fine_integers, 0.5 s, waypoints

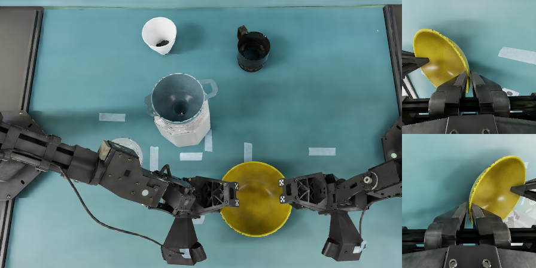R -88 -158 36, -2 53 -85, 0 85 53, 3. L -95 -23 37, 1 -53 -85, -2 85 -53, 2. Camera -168 -15 779, 28 5 -96, 2 -100 -4
-8819,-15774,3560,104,-30036,-8699,264,-9539,-2327,3699,-320,30127,-8695,218

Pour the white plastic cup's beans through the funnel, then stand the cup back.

-8876,-15713,3486,448,-30121,-8724,3044,-9533,-2292,3556,22,30087,-8651,2984
